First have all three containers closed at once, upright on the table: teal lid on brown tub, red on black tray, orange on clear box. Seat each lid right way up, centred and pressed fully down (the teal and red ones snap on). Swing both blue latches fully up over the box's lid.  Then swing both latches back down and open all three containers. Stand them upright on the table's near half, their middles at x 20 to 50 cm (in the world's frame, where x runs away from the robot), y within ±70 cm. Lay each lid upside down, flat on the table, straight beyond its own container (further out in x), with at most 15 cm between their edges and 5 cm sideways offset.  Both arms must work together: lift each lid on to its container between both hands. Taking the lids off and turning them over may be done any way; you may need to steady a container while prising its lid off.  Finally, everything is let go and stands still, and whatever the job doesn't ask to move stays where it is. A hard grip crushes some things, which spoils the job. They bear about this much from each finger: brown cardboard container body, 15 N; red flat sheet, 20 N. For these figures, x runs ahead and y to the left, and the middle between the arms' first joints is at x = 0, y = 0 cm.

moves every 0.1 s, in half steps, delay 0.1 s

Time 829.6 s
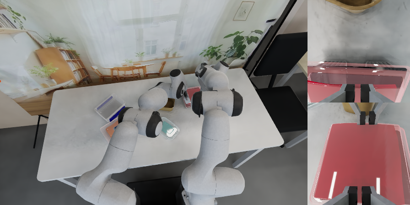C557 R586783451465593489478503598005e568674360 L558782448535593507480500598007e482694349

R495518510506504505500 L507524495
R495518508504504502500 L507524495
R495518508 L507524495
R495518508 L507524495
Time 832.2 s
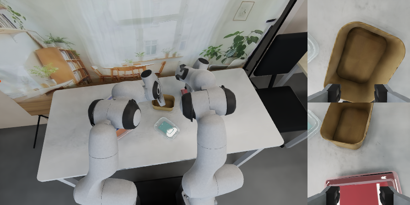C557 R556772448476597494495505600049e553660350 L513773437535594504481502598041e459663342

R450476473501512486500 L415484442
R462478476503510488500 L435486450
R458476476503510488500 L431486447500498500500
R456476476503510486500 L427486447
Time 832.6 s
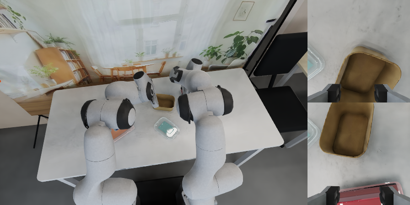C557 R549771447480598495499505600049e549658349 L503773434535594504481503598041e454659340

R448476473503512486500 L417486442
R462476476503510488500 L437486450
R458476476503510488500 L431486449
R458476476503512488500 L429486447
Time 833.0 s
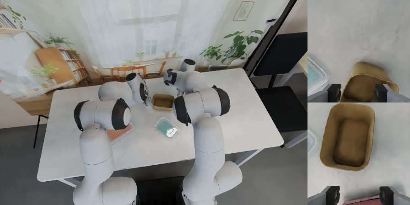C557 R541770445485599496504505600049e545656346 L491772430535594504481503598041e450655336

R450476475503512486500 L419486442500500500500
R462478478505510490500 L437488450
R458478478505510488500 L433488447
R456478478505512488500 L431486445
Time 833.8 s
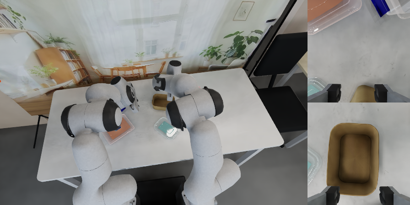C557 R526768441494600497513503599049e538654342 L471771424535594505481502598041e443650331

R479480484505508492500 L462488454
R481480484505506492500 L464488456
R485482485505506494500 L468488459
R487482487505506494500 L472490459
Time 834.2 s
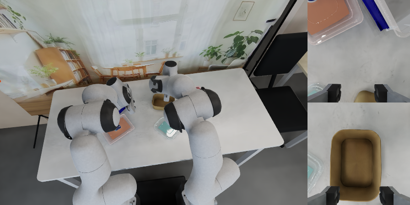C557 R522767440497600498516503599049e535654341 L465771421534594505481502598041e441649329

R491482487504504496500 L476490461
R493482487504504496500 L478490462
R493482487504504496500 L480490462
R493482487504504496500 L479490464
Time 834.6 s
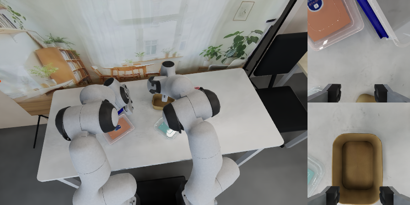C557 R519767439498600498518502598049e534654340 L460771420534594505481502598041e440648328

R495484487504504496500 L485490464
R499484488 L491492467
R503484490 L495492467
R505484490 L497492470
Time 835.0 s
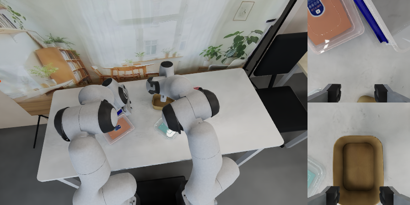C557 R518767439499600498519502598049e534654340 L459770419534594505481502598041e439647327

R505484490 L497492470
R505484490 L497492470
R503486490 L497492474
R501490492 L498492482
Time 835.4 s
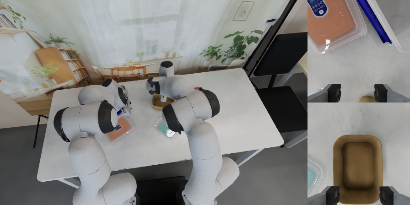C557 R518766439500600499519501598049e534653339 L459770418534594504481503598041e439647326

R501494494 L499494490
hold
hold
R500504502 L502504504
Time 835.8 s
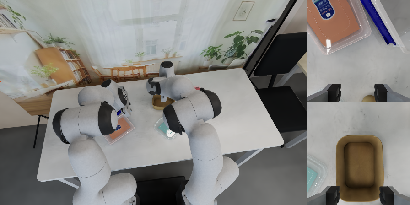C557 R518764438500600500520500598049e534651337 L458769415534594503481503598041e440645324

R500504504 L502504504
R500502504 L502504504
R500502504 L502504504
R500502504 L502504504
R500502504 L502504504
R500502504 L502504504
R500502504 L502504504
R500502504 L502504504
R500502504 L502504504
R500502504 L501504506
R500502504 L501502506
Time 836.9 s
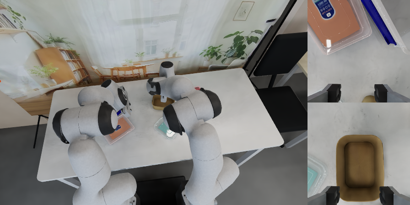C557 R518764437500600500520500598049e534651337 L458769415534594503481504598041e440645324

R500502504 L499500506
R500502504 L500500504
R500502504
R500502504
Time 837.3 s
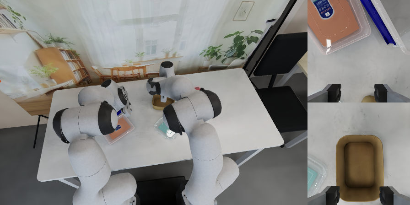C557 R518764438500600500520500598049e534651338 L458769415534594503481504598041e440645325

hold
hold
hold
hold
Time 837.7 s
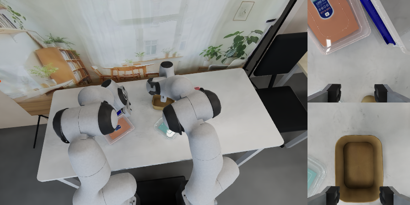C557 R518765438500600500519500598049e534652338 L458769415534594503481503598041e440645325

hold
R496530500
R490560501
R486584503
R482600504
R481604506
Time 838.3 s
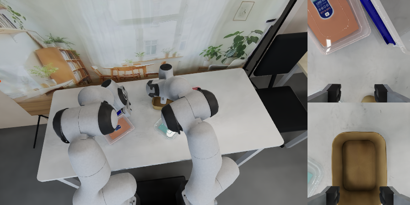C557 R518772438502600500519500598049e532655340 L458769415534594503481503598041e440645325

R483588506
R487572507
R489556507499502506500
R489548507499502506500
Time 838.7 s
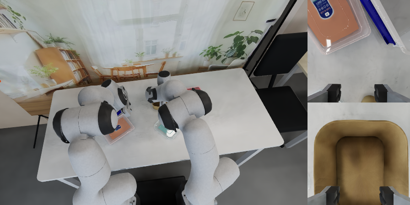C557 R517785437503600500518500598049e530662346 L458769415534594503481503598041e440645325

R489546507501502506500
R489546507501502506500
R489534505501502508500
R491522505501502508500
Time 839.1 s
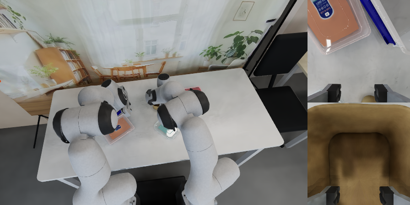C557 R517792438503600499518500598049e529666349 L458769415534594503481503598041e440645325

R491508505501502508516
R491500505501502506516
R490498503501502506509
R490500501499502506505
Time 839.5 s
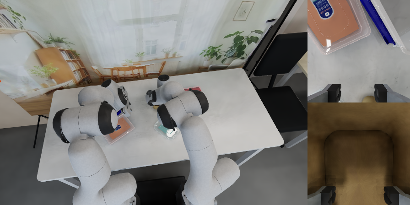C557 R517794438503600500519500598059e529668350 L458769415534594503481503598041e440645325

R492500501499500506505
R496500500500500504505
R500482500500498502505
R500466500500498502505
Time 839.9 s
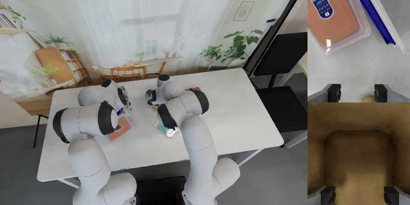C557 R516794439501600500520500598059e529668350 L458769415534594503481503598041e440645325

R500448498500498502505
R501434494500498500505
R503442490498498500505
R506458482496498500505
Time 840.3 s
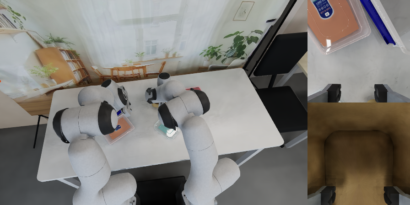C557 R515789441499600502520498598059e530666349 L458769415534594503481503598041e440645325

R510474479494498497505
R512484475494498495505
R512488475492498495505
R510486477494498495505
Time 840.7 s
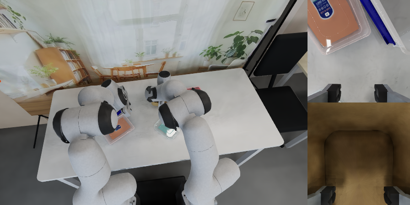C557 R515787441499600502520498598059e531664348 L458769415534594503481503598041e440645325

R510486481494498495505
R507486487498498498505
R503490492498500498505
R500496496500500498505
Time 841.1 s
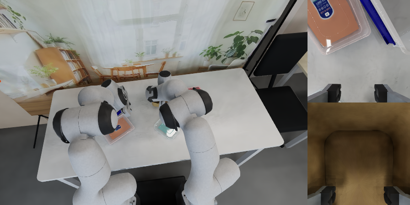C557 R516785439499600500520500598059e531663347 L458769415534594503481503598041e440645325

R498500498500500498505
R498504500500500498505
R498504502500500500505
R500504504500502500505
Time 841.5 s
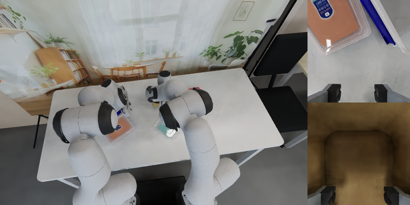C557 R516784438500600499519501598059e531662346 L458769415534594503481503598041e440645325

R499504506500502500505
R499504506500502500505
R500504504500502500505
R500504504500502500505
R500504504500502500505
R500504504500502500505
R500504504500500500505
R500504504500500500505
